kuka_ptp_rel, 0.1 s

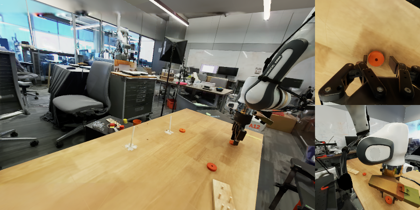R joints -12 27 -5 -140 10 168 -52, 445 -150 22, 0 0 -100, -42 91 0, 49. Camera 363 607 359, 63 -71 -30, -71 -69 13

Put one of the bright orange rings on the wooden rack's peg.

PTP_REL {A1 -0.09, A2 0.50, A3 0.13, A4 0.20, A5 0.11, A6 0.31, A7 -0.08}
GRIP(48.6)
